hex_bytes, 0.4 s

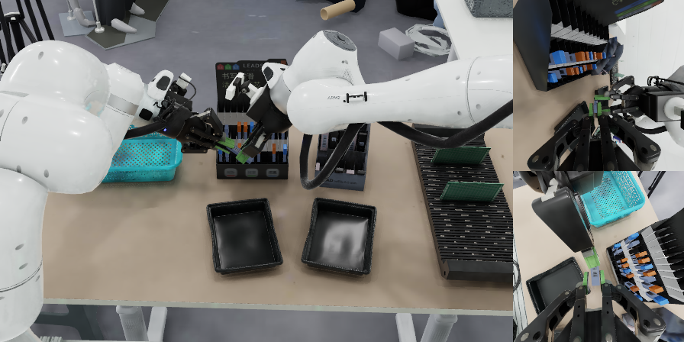R -25 834 970, -52 85 7, 26 8 96, 22. L -64 821 980, 85 53 1, 53 -85 -8, 6. Camera 968, 0 68 74, 100 0 0

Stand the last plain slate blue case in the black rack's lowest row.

7DD8106B67F472F80AA188667A479A9AF87D826FFF
